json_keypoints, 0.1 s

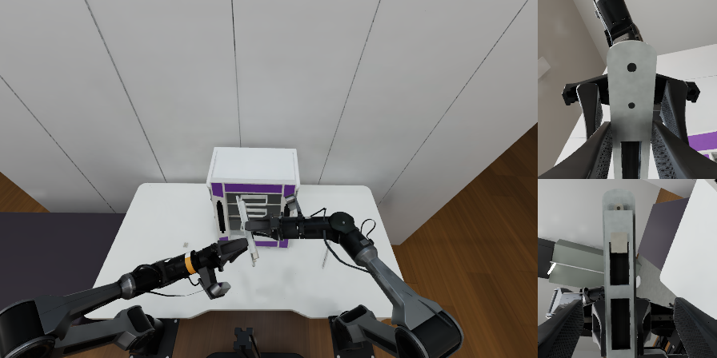R 192 -20 375, 9 98 -20, 31 -22 -93, 71. L 151 5 363, 27 -92 28, 30 -19 -93, 27. Camera -109 -36 935, 65 -4 -76, -2 -100 3
{"right": {"points": [180.7, -137.4, 399.1, 178.0, -10.5, 417.3, 205.9, -30.3, 333.1]}, "left": {"points": [119.0, 115.3, 330.0, 158.1, 0.0, 341.5, 144.0, 9.0, 385.2]}}

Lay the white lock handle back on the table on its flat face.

{"right": {"points": [180.1, -135.5, 401.0, 176.7, -8.7, 418.5, 204.9, -28.2, 335.7]}, "left": {"points": [118.9, 115.3, 330.3, 154.1, 2.6, 354.0, 148.0, 6.4, 372.7]}}
